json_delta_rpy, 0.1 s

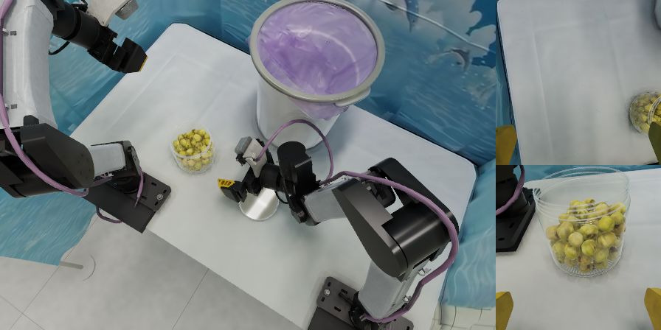R 145 102 67, -7 94 -33, 100 5 -8, 94. L 198 386 258, 52 -10 -85, -18 -98 1, 94. Camera -99 -69 758, 35 18 -92, 49 -87 1

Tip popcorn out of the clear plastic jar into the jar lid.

{"right": {"position": {"x": 0.5, "y": 6.5, "z": -3.7}, "rotation": {"roll": 2.3, "pitch": 0.0, "yaw": 0.2}, "grip": 1.00}, "left": {"grip": 1.00}}
